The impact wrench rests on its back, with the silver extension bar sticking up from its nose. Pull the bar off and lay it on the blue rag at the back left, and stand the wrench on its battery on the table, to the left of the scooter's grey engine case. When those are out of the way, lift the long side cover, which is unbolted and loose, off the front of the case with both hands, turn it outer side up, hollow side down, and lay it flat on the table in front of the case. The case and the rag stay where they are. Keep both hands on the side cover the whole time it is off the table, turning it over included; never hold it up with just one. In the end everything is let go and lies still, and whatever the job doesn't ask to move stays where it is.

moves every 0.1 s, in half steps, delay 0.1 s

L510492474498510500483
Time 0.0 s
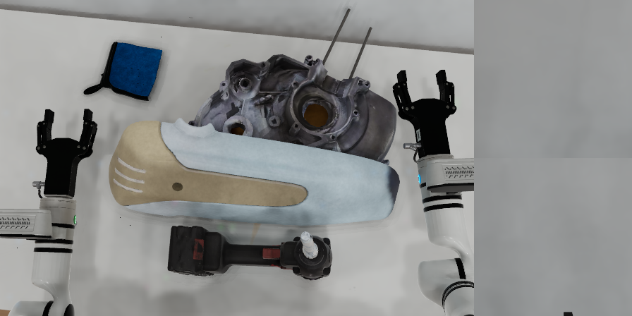C574 R576691343494498600599509506062e569648235 L427699330503496600599488496062e422651227

L518486450498520500484
L507484434498522502490
L507482432497522505500
L518482436496524503500e435472450
L514484439499522504500e449476450
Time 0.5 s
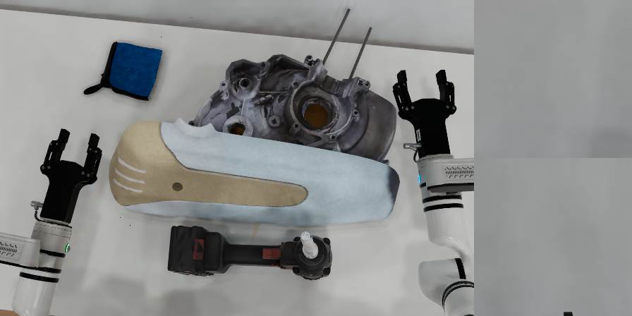C574 R576691343494498600599509506062e569648235 L435693316524497597596488476047e407646220

L521492434497524505500
L528490436496524503500
L528486440496524503500
L534488439496524503500e470476465
L535488441498524502500e475480462
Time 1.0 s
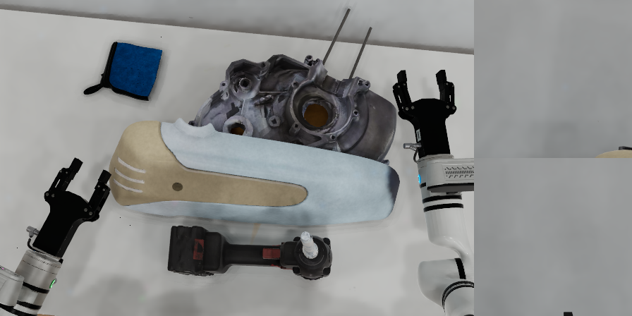C574 R576691343494498600599509506062e569648235 L444690300545499589589489456047e397640213

L538496439497522505500
L541494444497522505500
L544494446496524503500
L546494448496524503500
L552492449498524502500e490488479
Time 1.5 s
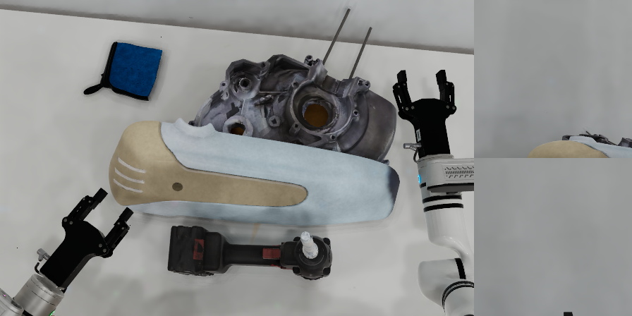C574 R576691343494498600599509506062e569648235 L455688286562503578578489439047e392636208

L551494451498524502500e494492475
L551502451496522503500
L553500455496520503500
L557498456498522502500
L558498458498522502500
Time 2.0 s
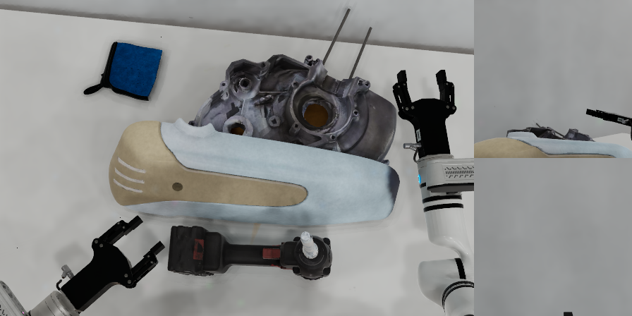C574 R576691343494498600599509506062e569648235 L469687274576505564565489424047e391634206

L560500459498522502500e503502493
L560500459498520500500e504506489
L561502463498518500500
L567500464498520500500
L563500467498520500500
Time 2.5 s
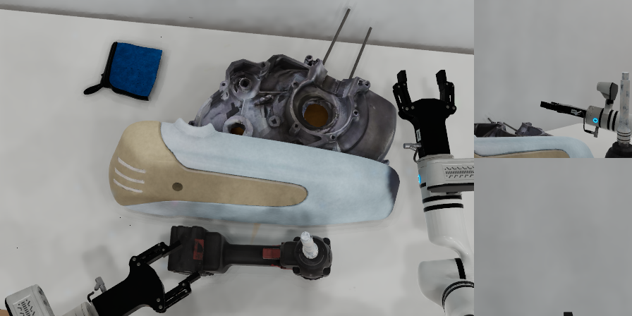C574 R576691343494498600599509506062e569648235 L485688264586507550550489414047e391634207

L541500479498512500500e507508495
L532500484498510500500e508508488
L532502483500508500500
L532500484500508500500
L527498489500506500500
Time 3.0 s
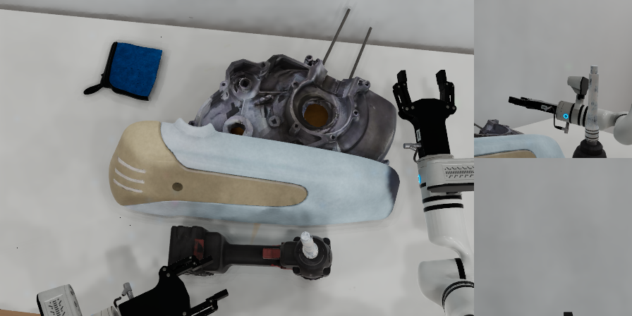C574 R576691343494498600599509506062e569648235 L494688260591508541542488410047e393636208

L522500488500506500500
L518500489500506500500
L517500491
L517500491498504500500e507506491
L518500489498506500500e506506489
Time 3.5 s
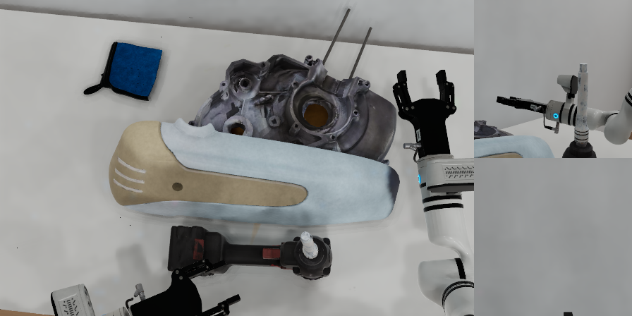C574 R576691343494498600599509506062e569648235 L498688257592509537538487408047e394637209

L513498494
L508498497
hold
hold
hold
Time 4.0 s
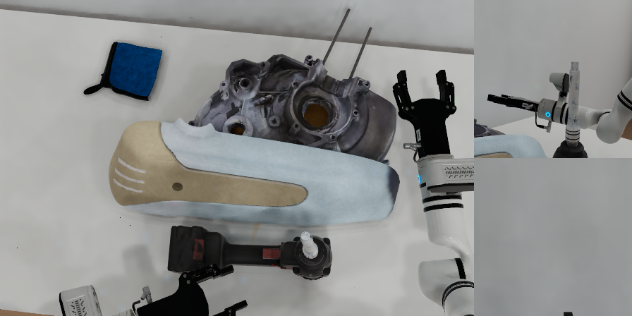C574 R576691343494498600599509506062e569648235 L500688256593509536537487408047e396639209

L520486513503500493493
L539472524506498485493
L561454536508498476500
L574444544509496472500
L576448542508498476500
L570460533507498483500
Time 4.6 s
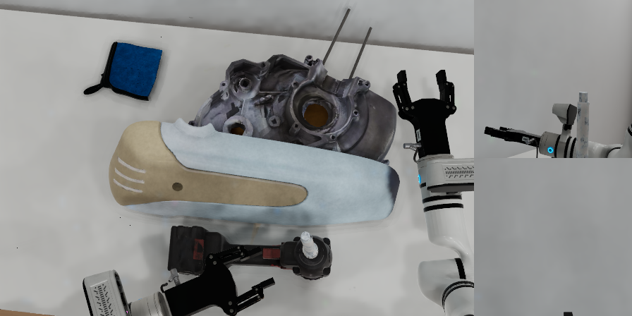C574 R576691343494498600599509506062e569648235 L513678265592491538537487408040e405646212

L551472524504500489500
L552478522501500494500
L555486527
L541490515
L517492505502500498460
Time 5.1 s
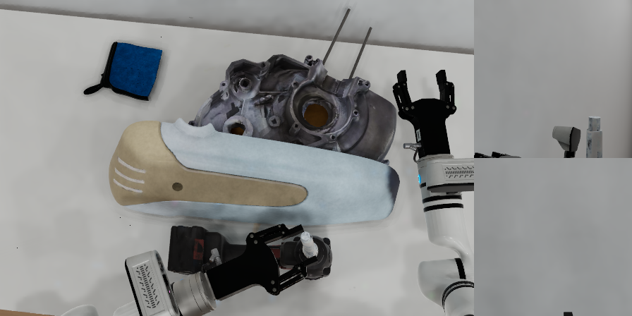C574 R576691343494498600599509506062e569648235 L526674270591486538536487408040e414651216

L502500502502500498460
L498500502500500500473
L500500502500500500486
L500500500500500500486
L500500500500500500486
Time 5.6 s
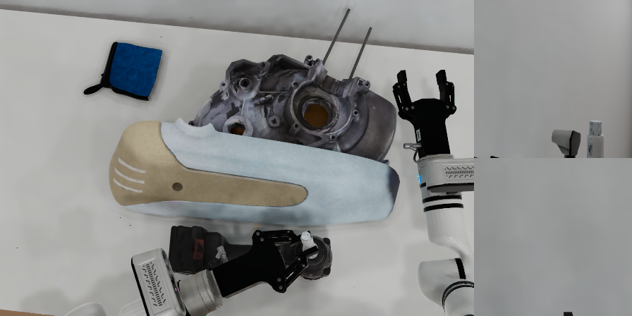C574 R576691343494498600599509506062e569648235 L526674271591485538537487408015e414651217

L498488500
L494478501
L492466501
L490466504
L488454504
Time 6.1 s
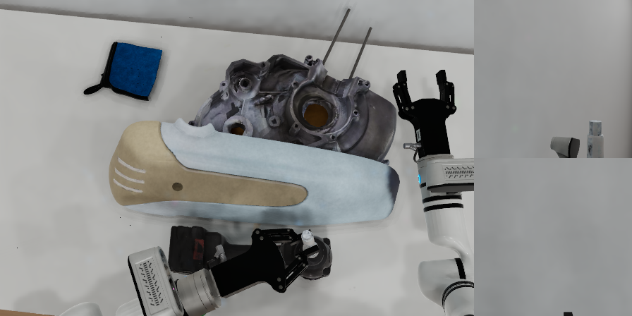C574 R576691343494498600599509506062e569648235 L526668271591485538536487408015e411649216

L485446507
L488464504
L492492501
L498502500
hold
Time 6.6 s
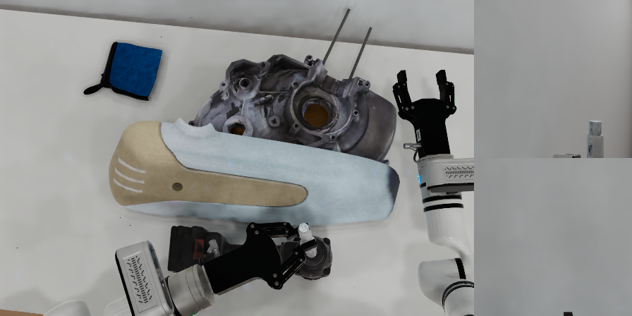C574 R576691343494498600599509506062e569648235 L524662271591485538537487408015e406647216

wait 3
L482500515489498498490
L463504531481496495490
L449512545475494498490
L445512548473494496490
L454508538479496497490
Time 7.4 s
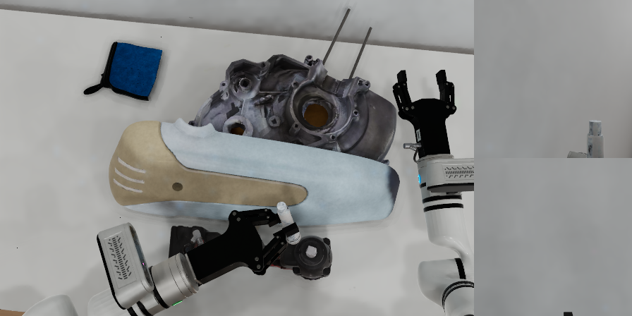C574 R576691343494498600599509506062e569648235 L515663279589489544539469413015e402643217

L454508538479496497490
L446508543475494496490
L452508543478494500490
L452510541478496500490
L447508545475496496490
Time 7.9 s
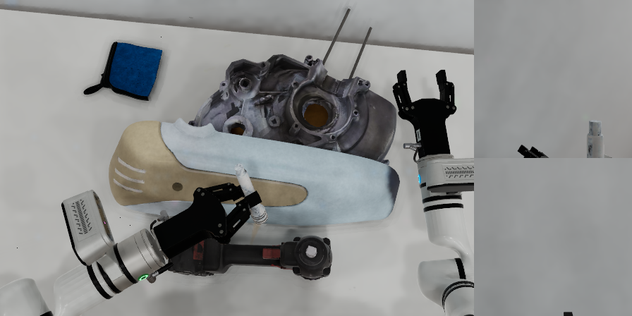C574 R576691343494498600599509506062e569648235 L504665289587496549541450424015e395637221

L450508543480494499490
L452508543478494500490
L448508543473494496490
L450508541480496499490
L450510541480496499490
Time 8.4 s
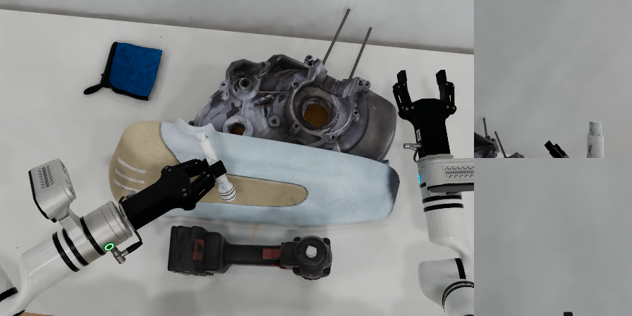C574 R576691343494498600599509506062e569648235 L491666300584504554542433439015e389628226

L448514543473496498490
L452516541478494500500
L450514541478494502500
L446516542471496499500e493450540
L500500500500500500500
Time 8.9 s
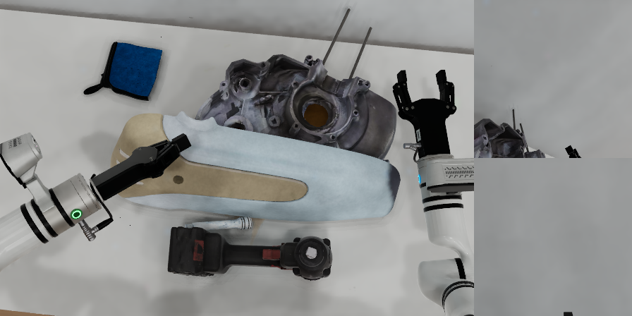C574 R576691343494498600599509506062e569648235 L479669309583514555540418460000e387621232

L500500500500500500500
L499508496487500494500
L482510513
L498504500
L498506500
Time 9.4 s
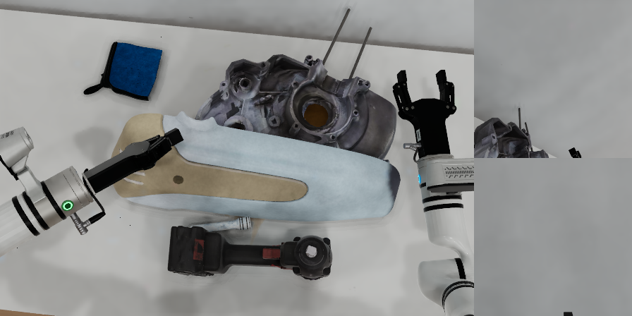C574 R576691343494498600599509506062e569648235 L479668309583513555540418460000e386617234

L498506500
L503508493493500509500
L508512485489500516500
L512508478486498525500
L514510477483498529500
L515514469479498530500
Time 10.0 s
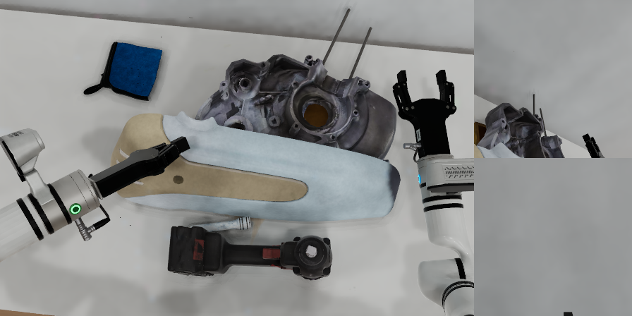C574 R576691343494498600599509506062e569648235 L482670306580528553551420467000e384614233

L513516471479498532500
L518518464479500532500
L520520464479500532500
L522518464479500530500
L525514467481500530500
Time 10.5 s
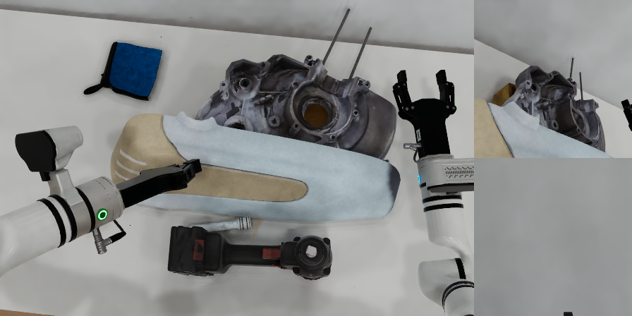C574 R576691343494498600599509506062e569648235 L486675297565562545574434484000e387614237

L527510469483500531500
L530508471483502531500
L532508470483504529500
L530510471483504529500
L527514467481502532500
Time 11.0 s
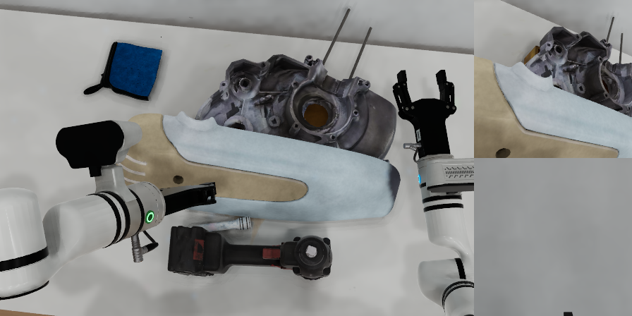C574 R576691343494498600599509506062e569648235 L491679290544584532589455495000e403611257

L529514467481502532500
L531514466481504532500
L529516465481502532500
L527514465482502527500
L523514468484502523500
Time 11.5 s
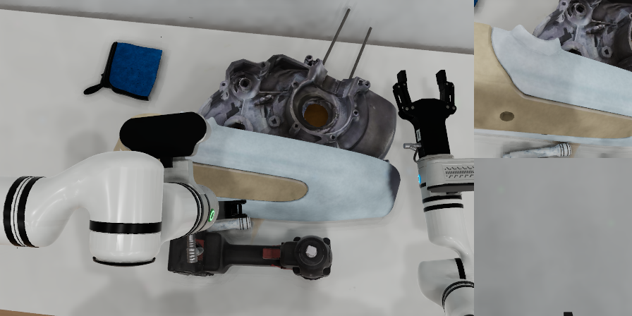C574 R576691343494498600599509506062e569648235 L497684282519597517598480501000e427604271

L516512475487502520500
L510508484492502512500
L508506487493502509500
L504508487494500511500
L510510484492500512500
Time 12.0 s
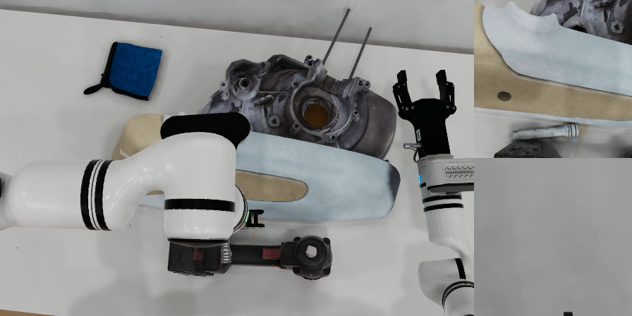C574 R576691343494498600599509506062e569648235 L499686279508599509600492502000e441602273

L508510485492500512500
L508508485492500512500
L506508485493502509500
L502504489497502507500
L499502494
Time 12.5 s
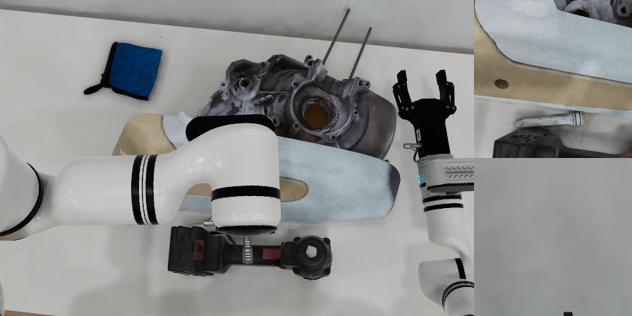C574 R576691343494498600599509506062e569648235 L501687276500600504600499503000e448602272

hold
hold
L498502498
L498502498
hold
hold
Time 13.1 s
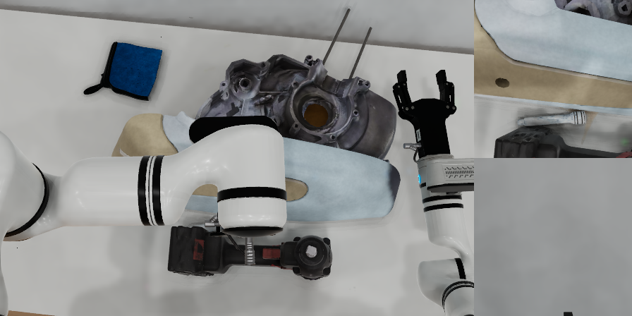C574 R576691343494498600599509506062e569648235 L501687276499600504600501502000e451603272

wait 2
L510526511498502498500
L522552521
L526564524498502498500
L530564519496504501500
L528566520496504501500
L520540509
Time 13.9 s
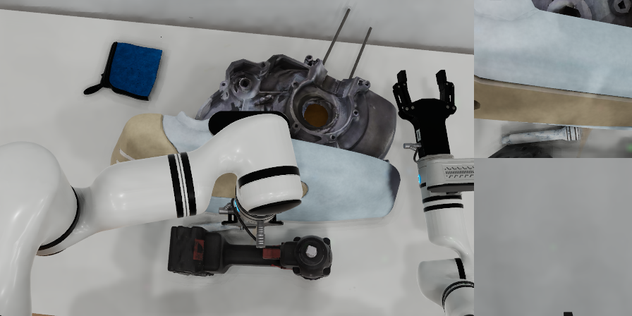C574 R576691343494498600599509506062e569648235 L506702282499600501600501498000e456609269

L515544506
L516558511
L513564508498502500500
L512566500
L508570499
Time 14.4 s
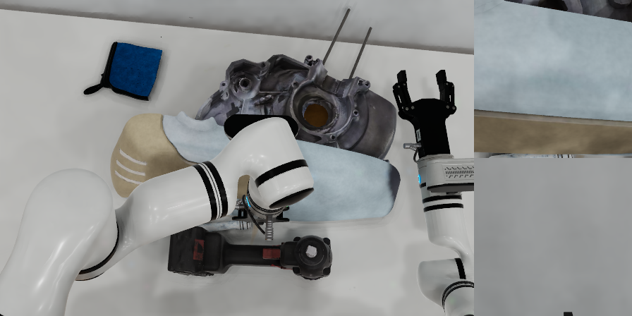C574 R576691343494498600599509506062e569648235 L509715285499600501600501497000e464615264

L505558495e525520480
L499556494
L500558498
L479546497
L467524497
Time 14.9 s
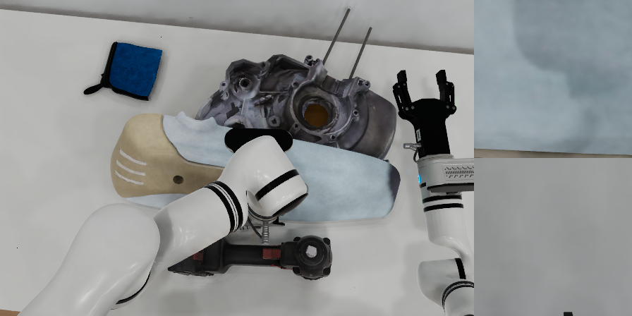C574 R576691343494498600599509506062e569648235 L507730285499600500600501496000e467620260

L452508506
L443500514
L441498514500496500500
L441498514
L439500512502496500500e437486523
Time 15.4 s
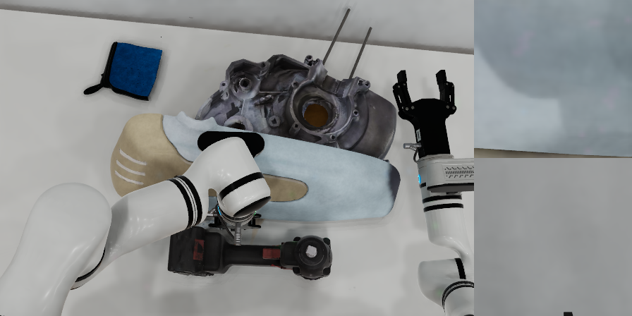C574 R576691343494498600599509506062e569648235 L495731285499600499600501497000e455621265

L437500513502494500500e437486521
L441496512500492498500
L439498512500492500500
L439500508502490500500
L444500505502488500500
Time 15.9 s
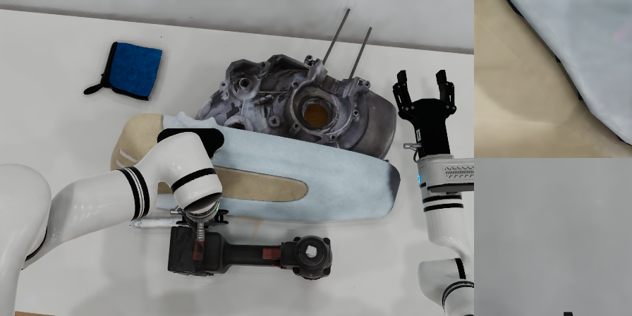C574 R576691343494498600599509506062e569648235 L481731286500600500600500502000e441619268

L446498503500488500500
L446498503500488500500
L468486503500492500500e463500496
L489472506e478496500
L501444504502490500500
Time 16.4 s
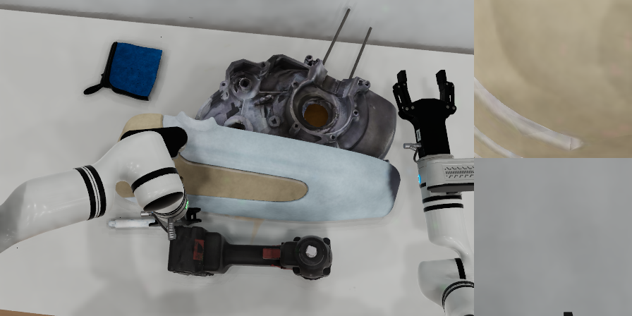C574 R576691343494498600599509506062e569648235 L472729286499600499600501509000e431617268

L494424503502484500500
L483406507502474500530
L472400505502464500530
L464410500502462502523
L459420499502464502505
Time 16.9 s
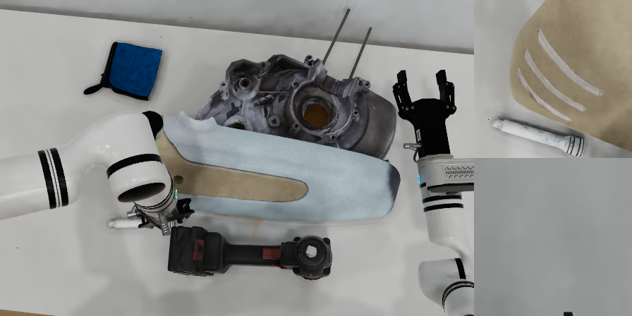C574 R576691343494498600599509506062e569648235 L469707284499600499594501534029e423607270

L474454500502436500500
L489482506502406500500
L498498502500394500500
L501498504502392500500
L500500502500394500500e494496499
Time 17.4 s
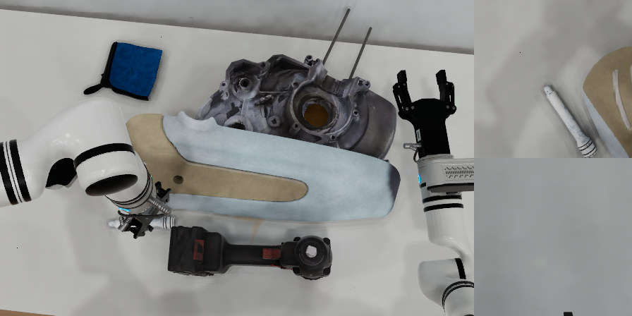C574 R576691343494498600599509506062e569648235 L465701285499600500537501593029e418602269

L502500498500396498500e494494499
L501498504502440500500
L498498502502488500500
hold
hold
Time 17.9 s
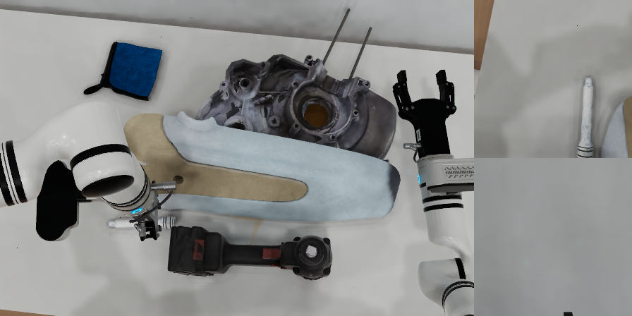C574 R576691343494498600599509506062e569648235 L465701284500600500493500600029e417602269

hold
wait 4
L486518498504502499500
L469534497508504501500
L457548495508504501500
L457554497510506500500
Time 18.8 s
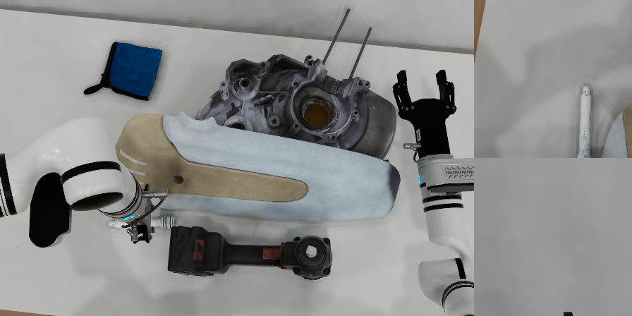C574 R576691343494498600599509506062e569648235 L460707284500600505496495600029e413605267

L465544496508504501500
L477548498506502499500
L483560505
L490566502500502500500
L503562504
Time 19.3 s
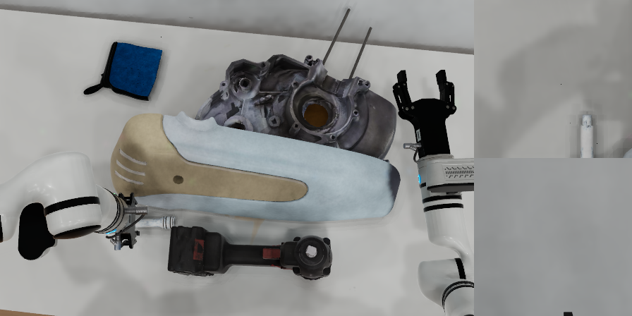C574 R576691343494498600599509506062e569648235 L453721285499599510498490599029e409612263

L507550503
L506540501
L506530501
L506526499e506530489
L504516499500500500470e502524488
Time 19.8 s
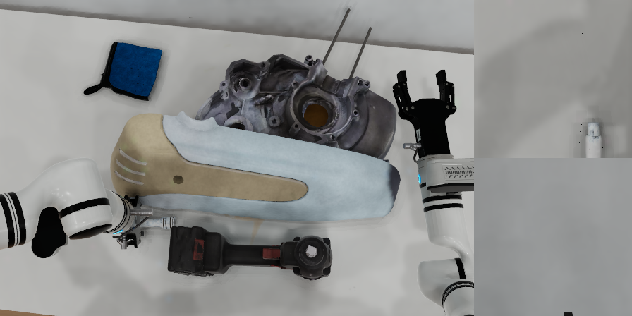C574 R576691343494498600599509506062e569648235 L453731286499599510499490599029e411618261

L504510497500498500470
L506502499500498498482
L506502499500500498486
L505488495500500498486
L505472491500500498486
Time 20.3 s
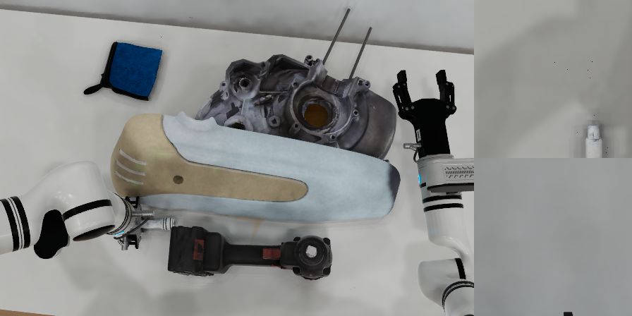C574 R576691343494498600599509506062e569648235 L453731286499600510499490599015e411620260

L503462491
L500460498
L501462496
L501462496
L502476500
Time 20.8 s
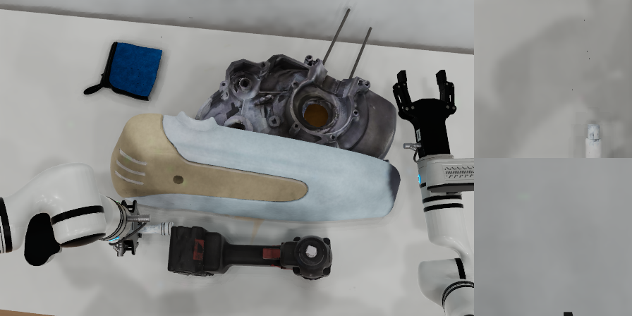C574 R576691343494498600599509506062e569648235 L453722282500600509499491600015e408616260

L503488506
L503496506
L505496505
L505496505
L505496505
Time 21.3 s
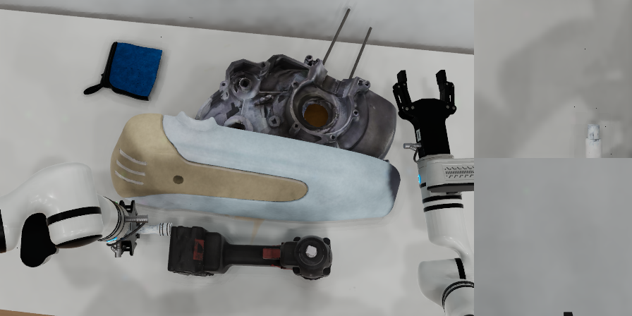C574 R576691343494498600599509506062e569648235 L453721282500600510499490600015e407614260

L503498504
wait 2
L479480506504500501490
L457462509508500501490
L430444518512500500490
L416436520514500502490
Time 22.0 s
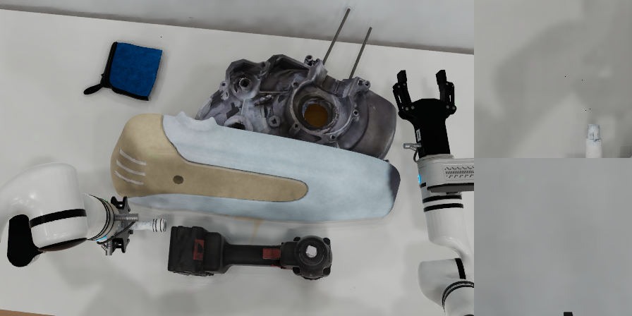C574 R576691343494498600599509506062e569648235 L449716284501599513500487599015e403610259

L412432531516500501490
L413434539518502501490
L429448550520500501490
L444464554518500501490
L461470555518502501490
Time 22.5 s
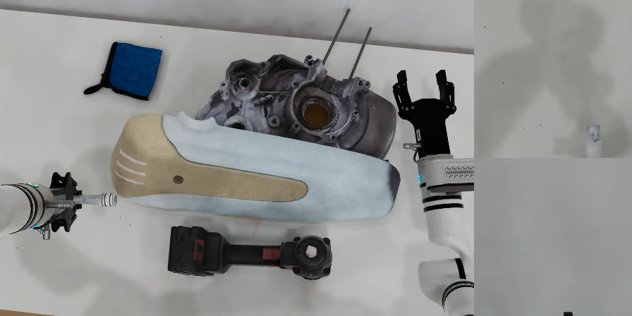C574 R576691343494498600599509506062e569648235 L431700295502595530502470595015e389596248

L470478562518500501490
L479488568518502501490
L488492573518502499490
L496498572518502499490
L502502571518502499490
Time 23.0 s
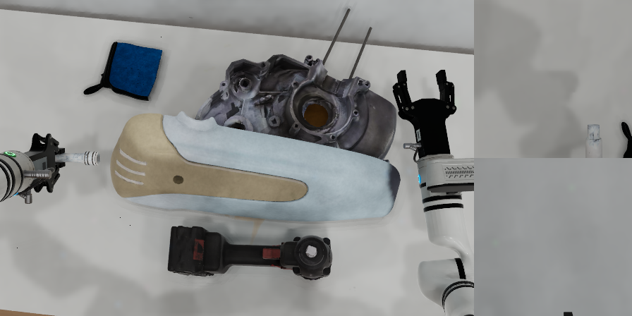C574 R576691343494498600599509506062e569648235 L425696311501590544503456590015e387595246

L506504570518504497490
L505504542510502496490
L509510541510502498490
L514514559514502500490
L518514570516504499490
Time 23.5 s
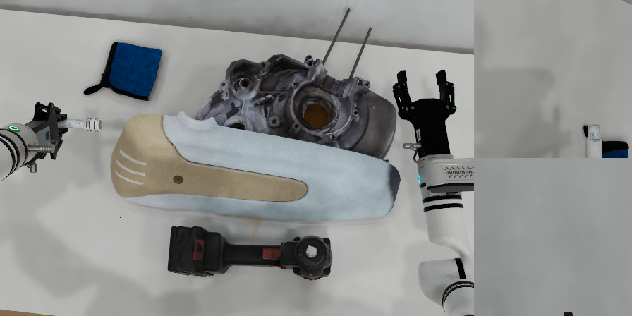C574 R576691343494498600599509506062e569648235 L425697326502583555504445583015e389601248

L517510542510502498490
L525516538510502498490
L531526550512502498490
L538532558512504498490
L535520537508504497490
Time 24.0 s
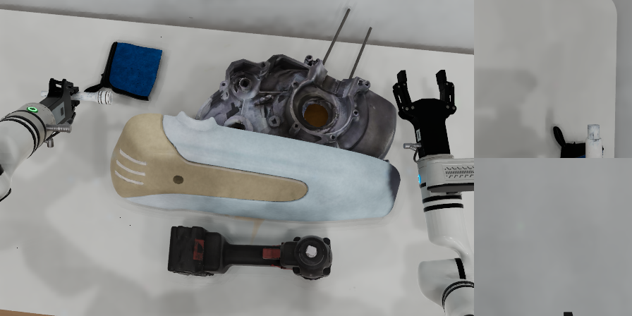C574 R576691343494498600599509506062e569648235 L429702341503576565505435576015e395612252

L538524532508504497490
L537534540508502499490
L548544545508502499490
L543526525506504497490
L537532524504504497490
